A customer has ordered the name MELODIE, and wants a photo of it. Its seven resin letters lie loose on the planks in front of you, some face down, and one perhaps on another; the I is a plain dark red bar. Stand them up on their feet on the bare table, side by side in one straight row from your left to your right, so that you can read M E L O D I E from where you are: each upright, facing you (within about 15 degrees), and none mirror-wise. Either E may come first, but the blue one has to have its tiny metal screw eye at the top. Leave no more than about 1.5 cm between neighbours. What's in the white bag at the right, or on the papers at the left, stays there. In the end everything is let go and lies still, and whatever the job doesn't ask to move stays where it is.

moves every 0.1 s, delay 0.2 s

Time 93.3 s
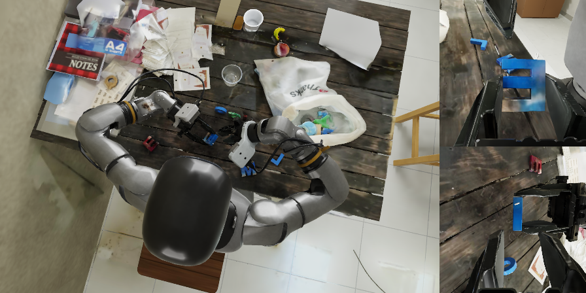C580 R500666286429570507441436549030e565643251 L494673284579525444446485417034e426639286

R498502498 L502495503501500497490
R499501498 L502495504
R499501498 L502495504
L502495504
L502495504
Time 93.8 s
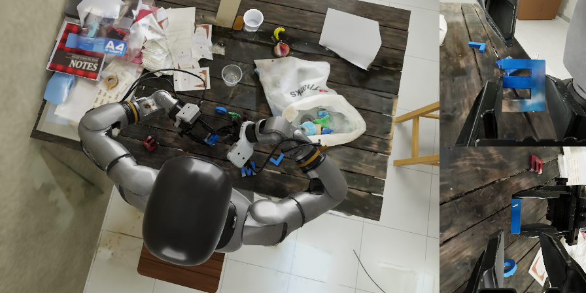C580 R499667286429571507441436549030e564643251 L495673284578524443444486418034e427640287

L502495504
L502495504
L502496503
L501497502
L501498501
hold
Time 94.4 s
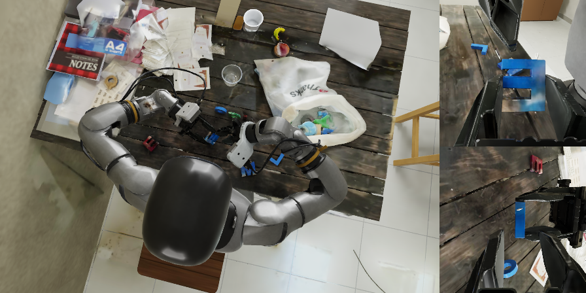C580 R499667286429570506441436549030e564644251 L495672285579523443445487418034e427640287

R497503500
R494506500
R494507501
R497506502
R498505502
